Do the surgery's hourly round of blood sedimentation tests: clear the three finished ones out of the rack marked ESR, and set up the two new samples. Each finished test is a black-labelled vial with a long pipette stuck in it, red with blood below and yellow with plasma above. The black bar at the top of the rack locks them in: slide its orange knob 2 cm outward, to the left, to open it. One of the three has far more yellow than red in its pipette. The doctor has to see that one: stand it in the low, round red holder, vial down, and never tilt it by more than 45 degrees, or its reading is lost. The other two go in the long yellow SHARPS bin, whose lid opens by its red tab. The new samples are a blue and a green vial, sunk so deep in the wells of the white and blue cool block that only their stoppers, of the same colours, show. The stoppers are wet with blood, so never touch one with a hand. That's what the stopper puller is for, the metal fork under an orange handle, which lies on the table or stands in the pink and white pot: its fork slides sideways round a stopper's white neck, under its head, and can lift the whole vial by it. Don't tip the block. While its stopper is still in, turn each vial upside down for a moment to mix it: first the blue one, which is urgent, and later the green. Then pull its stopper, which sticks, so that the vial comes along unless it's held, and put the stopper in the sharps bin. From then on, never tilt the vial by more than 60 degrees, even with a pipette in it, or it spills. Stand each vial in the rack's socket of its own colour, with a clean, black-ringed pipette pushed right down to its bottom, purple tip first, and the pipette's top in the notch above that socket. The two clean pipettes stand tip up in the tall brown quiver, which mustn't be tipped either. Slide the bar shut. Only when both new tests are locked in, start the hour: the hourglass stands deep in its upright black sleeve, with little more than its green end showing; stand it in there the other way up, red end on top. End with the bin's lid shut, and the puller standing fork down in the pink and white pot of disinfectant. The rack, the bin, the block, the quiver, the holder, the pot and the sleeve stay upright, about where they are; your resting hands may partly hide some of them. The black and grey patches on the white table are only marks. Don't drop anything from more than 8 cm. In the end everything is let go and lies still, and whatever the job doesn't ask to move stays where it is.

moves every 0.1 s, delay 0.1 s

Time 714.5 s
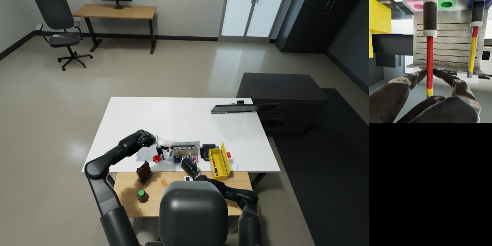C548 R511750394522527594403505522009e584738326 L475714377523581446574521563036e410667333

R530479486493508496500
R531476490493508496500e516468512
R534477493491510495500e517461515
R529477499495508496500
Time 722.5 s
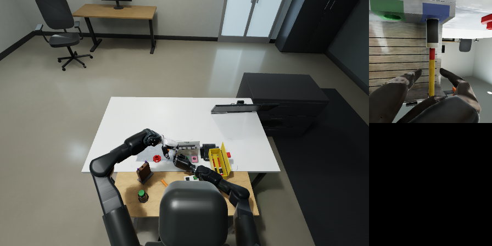C548 R490762408475518595403500475029e570737330 L484712377523581446574521564036e416666336

R494499515e481503501 L524514498
R496497508e489504499 L513509496
R497498502 L502503499
R498500499500499501473 L498501502e498505501
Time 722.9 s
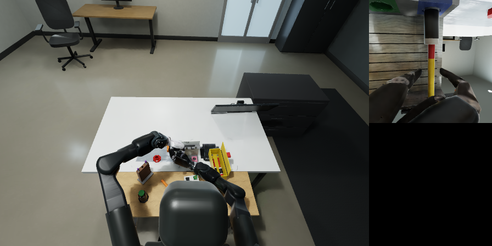C548 R489761412475517596403499475029e566737331 L491715375522581445576521562036e420666338

R500500500500499500473 L499501502
R501501501500500500493
hold
hold
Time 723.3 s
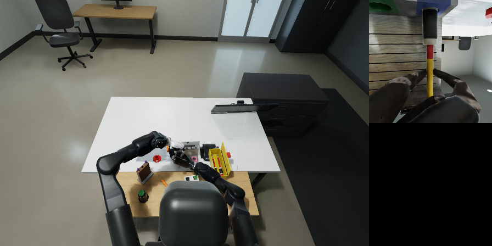C548 R489761412475517595403499475009e566737331 L490716376522581446575522563036e420667338

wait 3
R500493500
R502486501
R503484501
R501482500
R502487498
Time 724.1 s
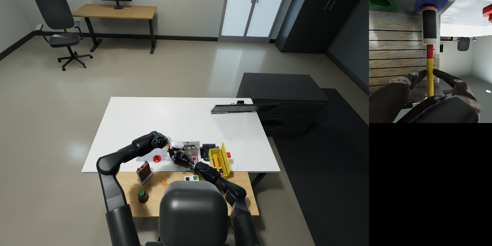C548 R489759411474518595404499474009e567737331 L490715376522581446575522563036e420667338

R502493496
R504498483
R506499471
R508495464499497502500
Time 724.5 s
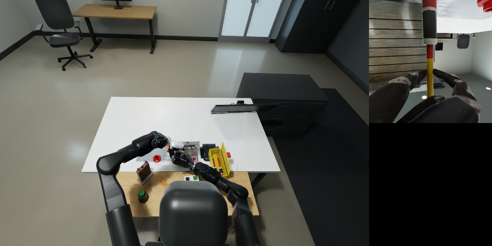C548 R487754405473516595404498473009e572737330 L490715376522581446575522563036e420667338

R509492465499494504500
R510491475499495504500
R509487478500493506500
R506480476501490508500
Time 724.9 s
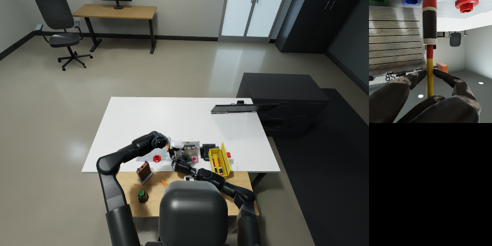C548 R487750393463515592407492464009e580738327 L490715376522581446575522563036e420667338

R506481480501492507500
R506482481502492507500
R505481479502491508500e511506491
R505483481502491507500e509506491
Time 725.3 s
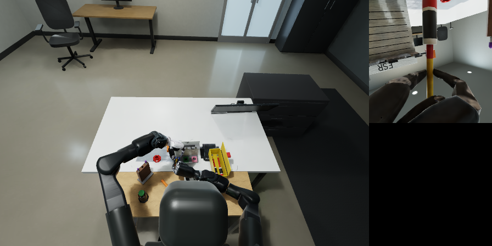C548 R487742383449507585415484450009e584739325 L490715376522581446575522563036e420667338

R505491490500496504500
R504495492500497503500
R503492491501496503500
R503491491501496503500
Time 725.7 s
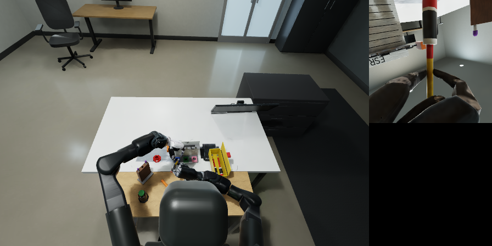C548 R487739378442503581420480443009e586740323 L490715376522581446575522563036e420667338

R503492493501497503500
R503493495501498503500
R503494495501498502500e501506495
R503494495501498502500e501506495
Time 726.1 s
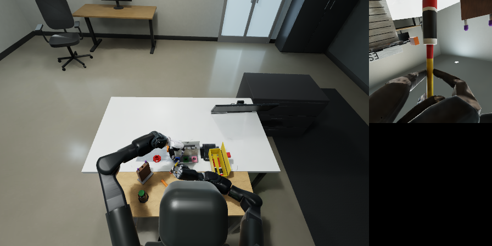C548 R487736375438500579423479440009e587741322 L490715376522581446575522563036e420667338

R502495495500498502500
R501497494500498502500
R502497497
R502499500
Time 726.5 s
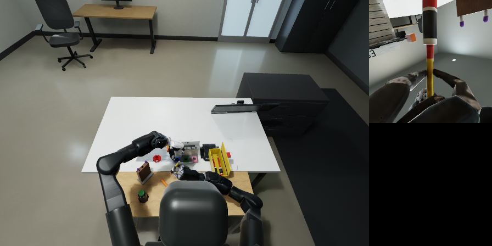C548 R487735373436498577425478438009e587742321 L490715376522581446575522563036e420667338

R502499501
R502498501
R502498501
R502498501
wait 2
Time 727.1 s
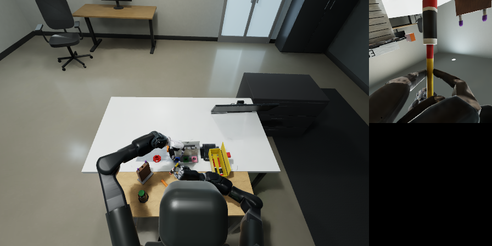C548 R487734373436498577425477437009e587742321 L490715376522581446575522563036e420668338

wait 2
L500507495501500501500
L500514490503501503500
L502519486502501503500
L504521485
L502514491
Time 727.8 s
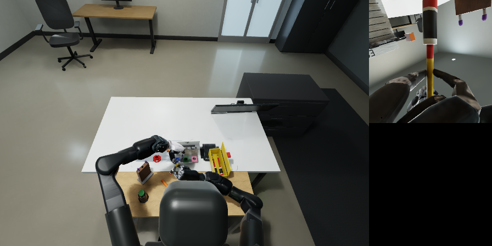C548 R487734373436498577425477437009e587742321 L491721372521583448574521564036e419668338

L500507496
L500501500500500499471
L500500500500500499471
L500501500500500500494
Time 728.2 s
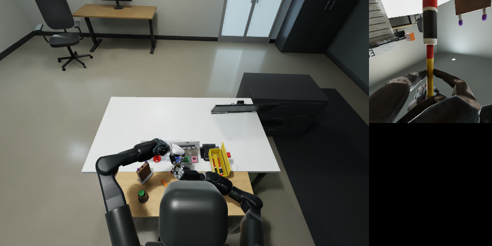C548 R487734373436497577426477437009e587742321 L491723371520583448574522563009e418669338

hold
hold
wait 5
R500501500500500500531
R500501500500500500531
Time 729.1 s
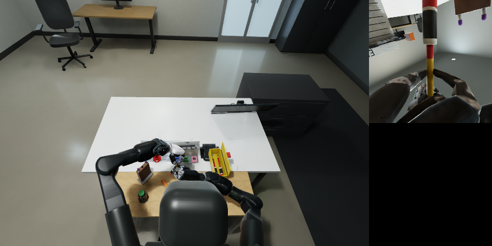C548 R487734373436497577426477437016e587742321 L491723371520583448574522563009e418669338

R500500500500500500515
hold
hold
hold
